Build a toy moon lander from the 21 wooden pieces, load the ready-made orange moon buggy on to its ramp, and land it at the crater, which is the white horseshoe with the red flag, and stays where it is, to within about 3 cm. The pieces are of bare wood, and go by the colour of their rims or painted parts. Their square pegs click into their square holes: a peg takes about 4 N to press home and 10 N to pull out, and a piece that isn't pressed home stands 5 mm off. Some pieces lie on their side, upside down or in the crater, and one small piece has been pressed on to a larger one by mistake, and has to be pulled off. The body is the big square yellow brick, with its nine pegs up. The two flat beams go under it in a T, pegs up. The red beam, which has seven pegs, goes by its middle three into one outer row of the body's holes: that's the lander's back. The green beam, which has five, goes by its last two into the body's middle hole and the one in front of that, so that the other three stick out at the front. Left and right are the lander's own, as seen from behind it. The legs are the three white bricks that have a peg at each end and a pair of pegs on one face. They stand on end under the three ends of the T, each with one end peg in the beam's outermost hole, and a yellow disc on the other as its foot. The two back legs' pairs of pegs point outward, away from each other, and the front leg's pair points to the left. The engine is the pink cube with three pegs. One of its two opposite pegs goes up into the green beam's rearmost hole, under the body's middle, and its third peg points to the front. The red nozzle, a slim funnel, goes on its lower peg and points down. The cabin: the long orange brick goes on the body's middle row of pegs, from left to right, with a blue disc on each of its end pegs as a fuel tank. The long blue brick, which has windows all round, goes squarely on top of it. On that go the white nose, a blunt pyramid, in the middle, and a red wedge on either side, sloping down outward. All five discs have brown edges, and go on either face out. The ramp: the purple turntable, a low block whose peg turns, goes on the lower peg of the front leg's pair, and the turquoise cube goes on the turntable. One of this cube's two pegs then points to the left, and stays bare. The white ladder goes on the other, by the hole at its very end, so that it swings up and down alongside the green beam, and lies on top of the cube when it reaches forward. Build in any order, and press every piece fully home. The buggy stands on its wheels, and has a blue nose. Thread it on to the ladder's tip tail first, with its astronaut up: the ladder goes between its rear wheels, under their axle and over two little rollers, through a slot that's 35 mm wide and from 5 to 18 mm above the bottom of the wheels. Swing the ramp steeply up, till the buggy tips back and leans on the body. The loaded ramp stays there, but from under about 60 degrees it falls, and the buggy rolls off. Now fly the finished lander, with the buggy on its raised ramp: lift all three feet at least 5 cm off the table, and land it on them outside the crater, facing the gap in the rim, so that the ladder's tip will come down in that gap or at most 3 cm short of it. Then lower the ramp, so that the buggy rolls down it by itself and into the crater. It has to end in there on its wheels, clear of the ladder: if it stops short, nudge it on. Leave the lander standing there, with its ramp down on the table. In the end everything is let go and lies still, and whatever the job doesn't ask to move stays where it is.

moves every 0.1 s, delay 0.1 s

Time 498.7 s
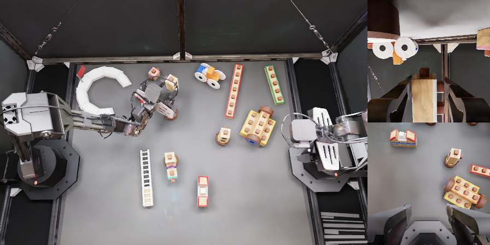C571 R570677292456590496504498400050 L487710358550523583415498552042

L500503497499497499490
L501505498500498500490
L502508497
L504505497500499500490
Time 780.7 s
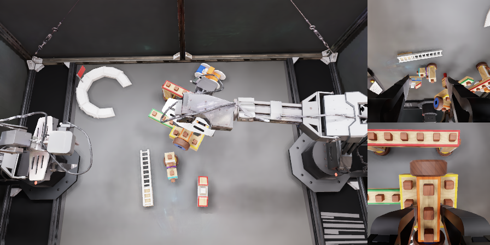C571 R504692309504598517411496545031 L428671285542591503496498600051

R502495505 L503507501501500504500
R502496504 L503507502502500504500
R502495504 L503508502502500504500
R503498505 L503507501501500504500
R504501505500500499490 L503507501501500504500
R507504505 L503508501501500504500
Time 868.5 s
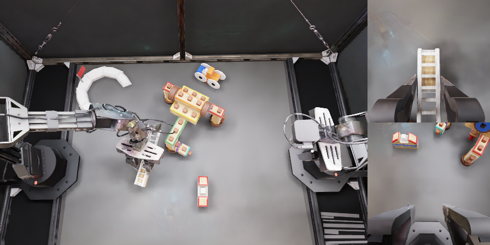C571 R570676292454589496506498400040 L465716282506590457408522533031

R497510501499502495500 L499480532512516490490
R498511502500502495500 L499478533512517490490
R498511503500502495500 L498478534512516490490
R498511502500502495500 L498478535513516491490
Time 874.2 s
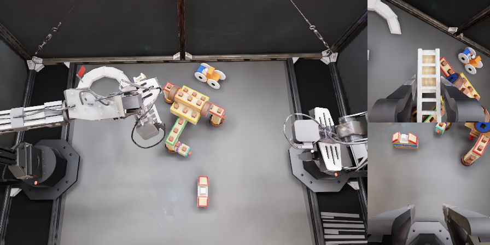C571 R570676292454589496506498400040 L470677333512584554589467532031

R497510502500502495500 L529505469503520506490
R497510502500502495500 L527505468503520505490
R497510502500502495500 L527504466503520505490
R497510502500503495500 L525504466504520505490
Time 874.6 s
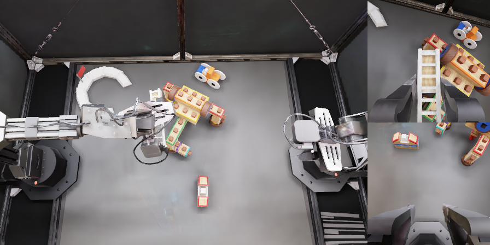C571 R570676292454589495506498400040 L479682322516584552597476509031

R497510502500503495500 L518500477503514502490
R498511502500502495500 L516500476502513502490
R498510502500502495500 L518501473503516503490
R498511501499502495500 L515500477502513502490
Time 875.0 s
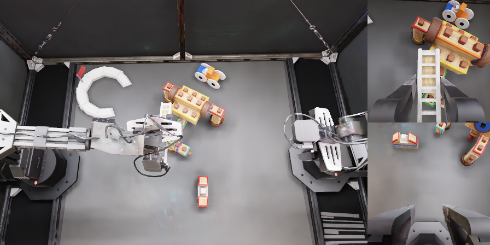C571 R570676292454589496506498400040 L485686313519584551598483491031

R498511501500502495500 L515501474502514502490
R498511502500502495500 L516502470503515503490
R498511502500502495500 L514500477503512502490
R497510502500502495500 L513501473503513502490
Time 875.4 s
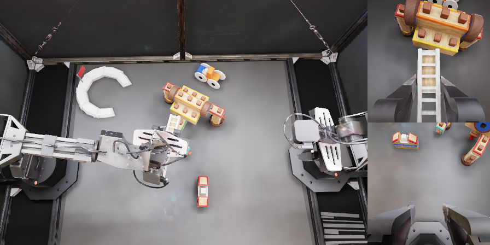C571 R570676292454589496506498400040 L490690305522584549596490474031

R497510502500502495500 L514504470503515502490
R498511502500502495500 L511502478502512501490
R498511502500502495500 L508508479502511501490
R498511502500502495500 L505514484502509502490
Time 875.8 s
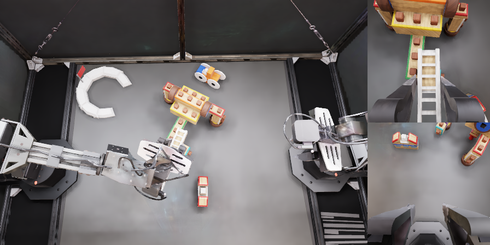C571 R570676292454589496506498400040 L493694296525584548592495460031

R498511502500502495500 L503516484502509503490
R498511502500502495500 L501516489501506502490
R497510502500502495500 L501513495501503500490
R498511502500502495500 L500512499
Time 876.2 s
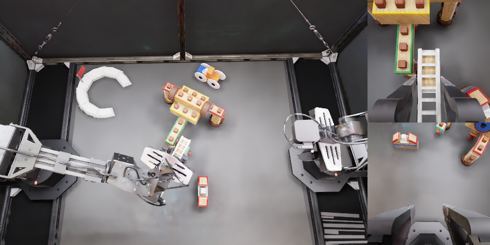C571 R570676292454589496506498400040 L494701292526585547588499453031

R497510502500502495500 L500509498
R498510502500502495500 L499506498
R497510502500502495500 L500504498
R498511502500502495500 L499503499
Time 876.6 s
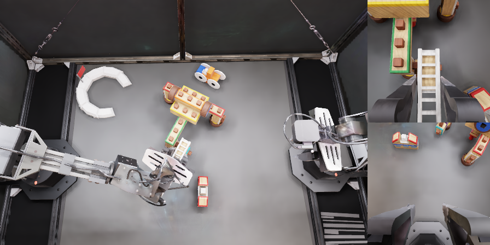C571 R570676292454589496506498400040 L494705292526584547588499453031

R498511502500502495500 L499504499
R497510502500502495500 L499504499
R498511502500502495500
R497510502500502495500 L499498499
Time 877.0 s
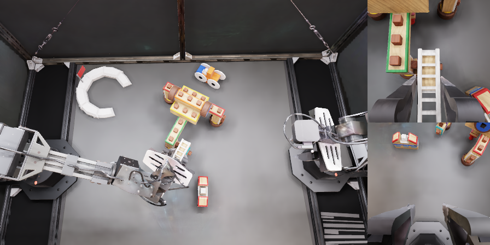C571 R570676292454589496506498400040 L494708292526584547588499453031

R497510502500502495500 L500495499
R498511502500502495500 L500495499
R498510502500502495500 L500494498
R498510502500502495500 L500495500
R497511502500502495500 L499495499
R498511502500502495500 L499495499
R498511502500502495500 L500495499
R497510502500502495500 L500493499
R497510502500502495500 L500494499
R497509502500502495500 L500494500
R498511502500502495500 L499494500
R498511502500502495500 L500495499
R497510502500502495500 L499496499
R498511502500502495500 L499499498499500498490
R498511502500502495500 L499500497
R498510502500502495500 L499500497
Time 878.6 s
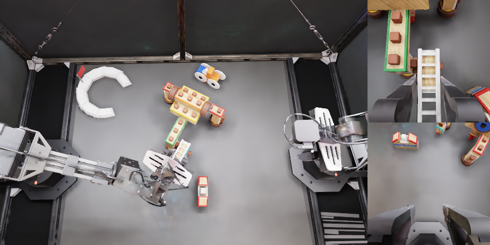C571 R570676292454589496506498400040 L494709292526584547588499453031

R498511502500502495500 L499499499
R497510502500502495500 L500497497
R497511502500502495500 L500496498
R498511502500502495500 L500495500
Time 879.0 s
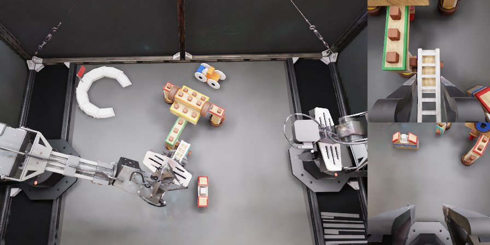C571 R570676292454589496506498400040 L494711291526585546588499453031

R497510502500502495500 L500494499
R497510502500502495500 L500494499
R498511502500502495500 L500494499
R498511502500502495500 L499495498
R497510502500502495500 L500495499
R497510502500502495500 L500494499
R498510502500502495500 L500494499
R498511502500502495500 L501493500
R497510502500502495500 L499495500
R497509502500502495500 L499494499
R498511502500502495500 L500494499
R497510502500502495500 L500495500
R497510502500502495500 L500496500
R497510503500502495500 L500499500
R498511503500502495500 L500500500
R497510502500502495500 L499502500
R497510502500503495500 L500501500
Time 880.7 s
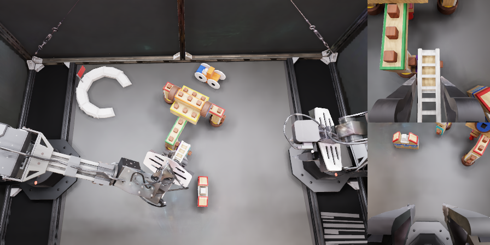C571 R570676292454589495506498400040 L494712291526585546588498453031

R498511502500502495500
R497510502500502495500 L499497500
R497510502500502495500 L500496500
R498511502500503495500 L500495501
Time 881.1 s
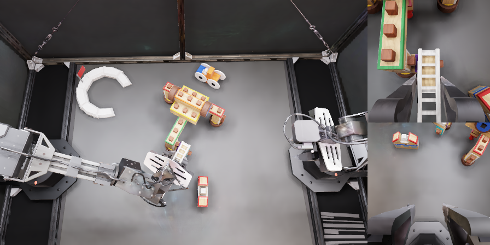C571 R570676292454589495506498400040 L494713291526585546588498453031

R497510502500502495500 L499495500
R497511502500502495500 L500496500
R497510502499502495500 L500496499
R497510502500502495500 L500494499
R498511502500502495500 L499495500
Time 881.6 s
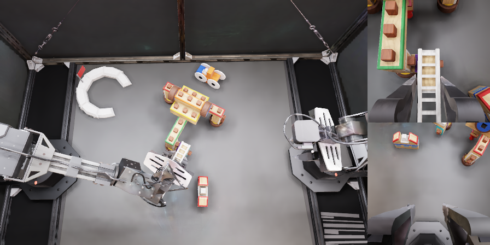C571 R570676292454589495506498400040 L494713291527585546588498453031

R497510502500503495500 L500495500
R497511502500503495500 L500495500
R498511502500503495500 L499497499
R498511501500502495500 L499495500
R497510502500502495500 L500494500
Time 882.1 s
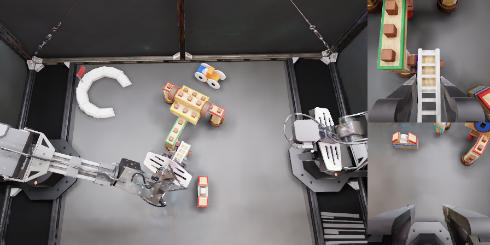C571 R570676292454589496506498400040 L494713291527585546588498453031

R497510501499502495500 L500496501
R497510501500502495500 L500495500
R497510502500502495500 L499495500
R497510502500502495500 L500495500
R498511502500502495500 L499495500
R498511502500502495500 L500496500
R498511502500502495500 L499495499
R497510502500502495500 L500495500
R498511502500502495500 L500495500
R497510501500502495500 L500496499
R497510502500502495500 L499496500
R497510502499502495500 L498496501
R498511502500502495500 L499495500
R497510502500502495500 L501494500
R497511502500502495500 L500495500
R497510503500503495500 L500495500
R497510502500502495500 L499495500
R498511502500502495500 L500495500
R498511502500502495500 L499496499
R497510502500503495500 L500494501
R497510502500502495500 L500496499
R497510501499502495500 L500494500
R498511502500502495500 L500496500
R498511502500502495500 L500495500501500498490
R498511502500502495500 L500495498502500497490
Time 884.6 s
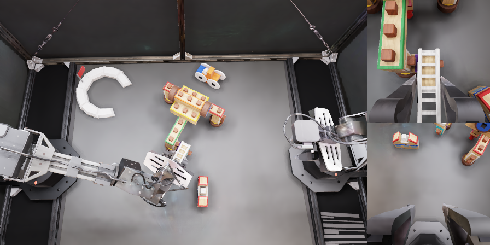C571 R570676292454589495506498400040 L494713291527584546588498453031

R497510502500502495500 L500495499503501497490
R497510502500502495500 L501496497503501497490
R497510502500502495500 L500497497503501497490
R497510502500503495500 L500498498503500497490
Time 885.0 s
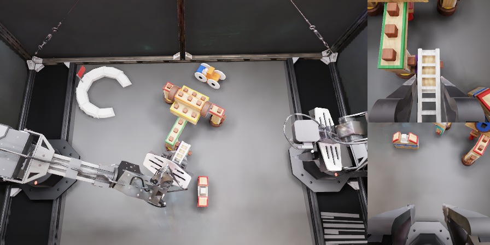C571 R570676292454589495506498400040 L494713291528583549588498453031

R498511503500502495500 L499499497504501498490
R498511502500502495500 L499499498505501498490
R498511502500502495500 L499498497505501497490
R497511502500502495500 L499498498505500497490
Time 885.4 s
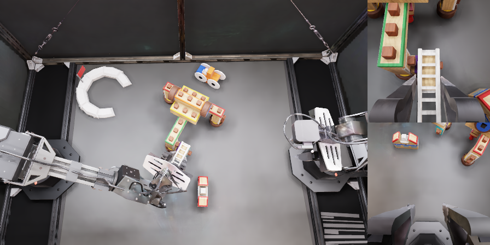C571 R570676292454589495506498400040 L494714291531579553588497453031

R497510502500503495500 L499497497506501496490
R498511503500502495500 L498499496506501496490
R497511502500502495500 L499499496507501496490
R497511501500502495500 L499499497507501496490
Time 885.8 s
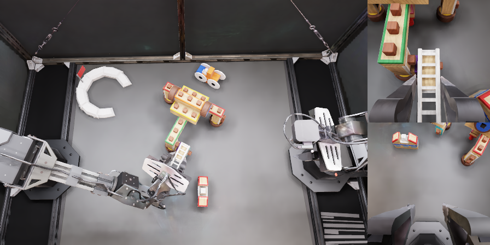C571 R570676292454589496506498400040 L494714291533574558588497453031

R498511502500502495500 L498499497507501496490
R497510502500502495500 L499499496507501496490
R498511502500502495500 L499499497507501496490
R497510502500502495500 L499499497507501497490
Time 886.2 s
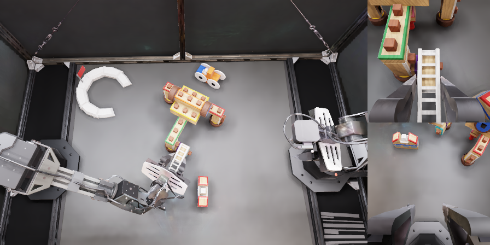C571 R570676292454589496506498400040 L494715290536568564588497453031

R498511502500502495500 L500498497507501496490
R498511502500503495500 L499498497506501497490
R498511501500502495500 L499498497504501498490
R498511501500502495500 L500497498
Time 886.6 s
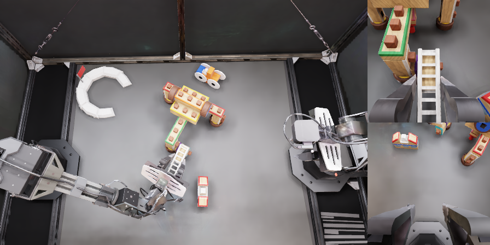C571 R570676292454589496506498400040 L494716290538562569588498453031

R497510502500502495500 L500497498
R498511501499502495500 L499497498
R498511501499502495500 L499496498
R498511502500502495500 L500496499
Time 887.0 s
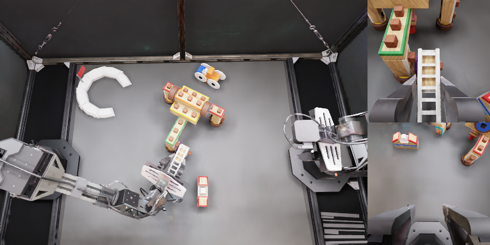C571 R570676292454589495506498400040 L494716290539561569588498453031

R498510503500502495500 L499497498
R497510503500502495500 L500497497
R497511502500502495500 L499497498
R497510502500503495500 L500496498
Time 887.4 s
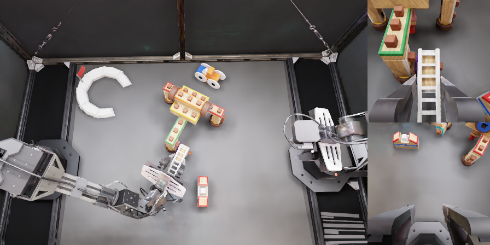C571 R570676292454589495506498400040 L494716290539561569588498453031

R498511502500503495500 L500496498
R498511502500503495500 L500496498
R497511502500502495500 L500497499
R497510501500502495500 L499497498
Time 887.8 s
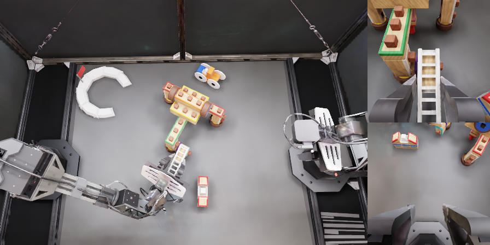C571 R570676292454589496506498400040 L494716290539561569588498453031

R497510501500502495500 L499497498
R498511501500502495500 L500496500
R498511501499502495500 L500495503500500498490
R497510501499502495500 L502494502
R498511502500502495500 L503495501
R498511502500502495500 L503494502
R497510502500502495500 L503494501
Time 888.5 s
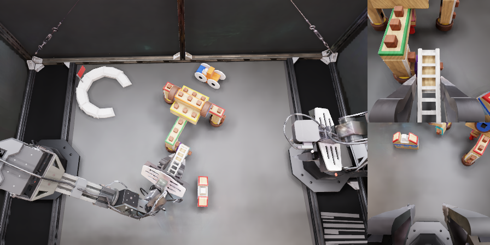C571 R570676292454589495506498400040 L494716290539561569588498452031

R498511502500502495500 L503494502
R498510502500502495500 L503494501
R497510503500502495500 L502495501
R497510502500502495500 L503494501
R498511503500502495500 L503494501
R498511502500503495500 L503493502
R498511502500503495500 L502495502
R498510502500502495500 L503494501
R498511502500502495500 L503494501
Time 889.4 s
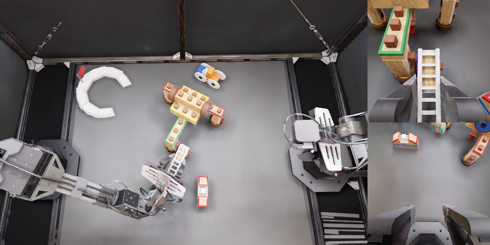C571 R570676292454589495506498400040 L494716290539561569588498452031

R497510502500502495500 L503494500
R497510502500502495500 L503494501
R498511502500502495500 L503495502
R497510502500502495500 L503496501
R498511502500502495500 L502495502
R497510502500502495500 L501496501
R498511502500502495500 L502495501
R498511503500502495500 L501495500
R498511502500502495500 L502495500
R497510502500502495500 L502495500
R497510502500502495500 L501494499
R498510502500503495500 L499494498
R498511502500502495500 L499494497
R498511502500502495500 L498495495500499499490
R498511501500502495500 L498495495
R497510502500502495500 L499495495500500498490
R498511501500502495500 L500497496
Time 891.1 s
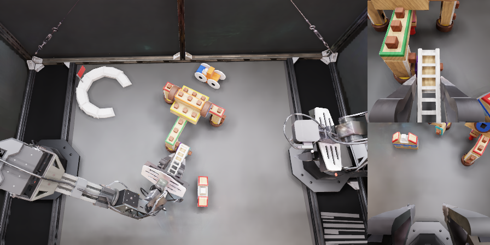C571 R570676292454589496506498400040 L494716290539560570588497453031

R497510502500502495500 L500497496
R497510502500502495500 L499498496
R497510501499502495500 L499499497
R497510502500502495500 L499498496
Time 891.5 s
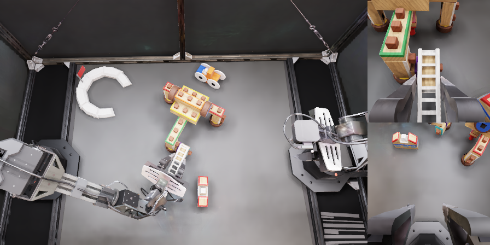C571 R570676292454589496506498400040 L494716290539560570588497453031

R498510502500502495500 L499498497
R498511503500502495500 L499497497
R497510502500502495500 L499498497
R497510503500502495500 L499498496
R498511502500502495500 L499499496
R498510502500502495500 L499498496
R497510502500503495500 L498499497
R498510502500502495500 L499498496
R497510502500503495500 L499498496
R497510502500502495500 L499498496
R497510502499502495500 L499494495496501503490
R498510502499502495500 L499489495491501506490
R498511502500503495500 L500489496490501506490
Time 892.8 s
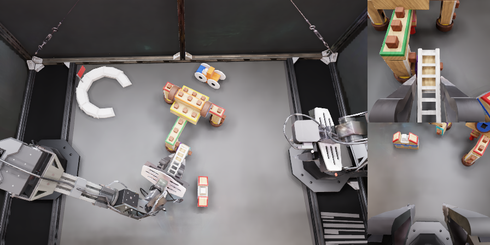C571 R570676292454589495506498400040 L494715290538563568588498453031

R498510503500503495500 L500492500491499504490
R497510502500502495500 L500495499492499503490
R497510502500502495500 L500494499493499502490
R498511502500502495500 L501496498495500501490
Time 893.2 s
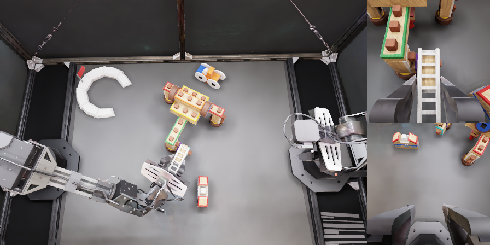C571 R570676292454589495506498400040 L493713289535571561588498452031

R497510502500502495500 L501496499497500500490
R497510502500502495500 L500498500
R497510502500502495500 L501496499
R498511502500502495500 L501497499
